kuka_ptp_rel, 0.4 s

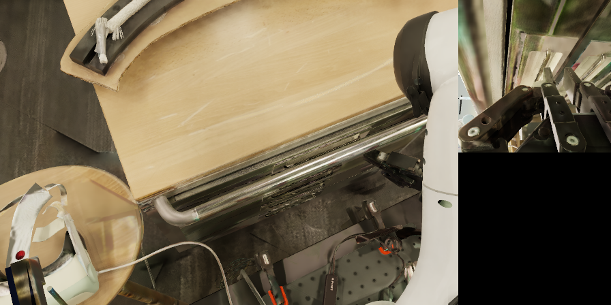R joints -17 61 -41 -142 98 60 75, 307 -138 -109, 81 57 -12, -4 -15 -99, 18. Camera 149 226 798, 28 -12 -95, -39 -92 0

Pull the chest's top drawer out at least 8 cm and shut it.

PTP_REL {A1 -0.24, A2 -0.26, A3 0.19, A4 -0.05, A5 -0.11, A6 0.47, A7 -0.29}
GRIP(17.4)
